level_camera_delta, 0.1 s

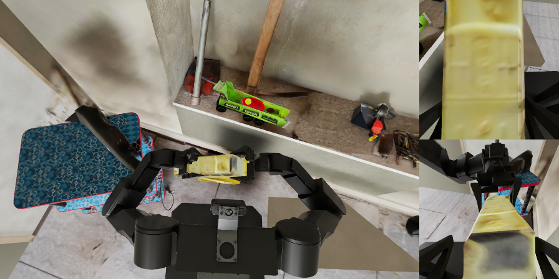R 98 859 230, -93 35 6, 7 2 100, 98. L -30 929 246, 85 52 -4, -6 1 -100, 81. Camera 1170, 0 93 37, 100 -1 0

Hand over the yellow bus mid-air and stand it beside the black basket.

R531473498503501498501 L486486503500494501459
